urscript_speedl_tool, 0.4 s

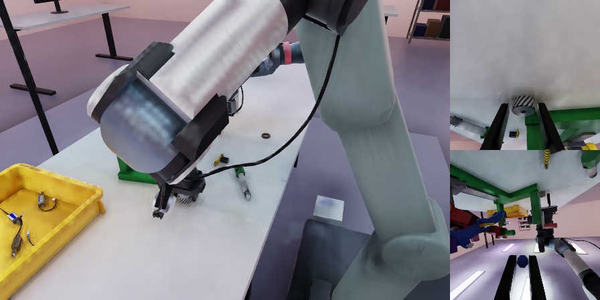R -56 355 827, -56 26 -78, 78 -13 -61, 16. L -107 522 595, 10 96 24, -94 1 34, 42. Camera 538, 0 54 84, 100 1 0

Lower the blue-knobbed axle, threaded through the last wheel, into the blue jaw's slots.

speedl(in_tool([0.000, 0.000, 0.000, 0.00, 0.00, 0.00]), a=5) # right
rq_move(255) # right
speedl(in_tool([0.000, 0.000, 0.002, 0.00, 0.00, 0.00]), a=5) # left
rq_move(41) # left
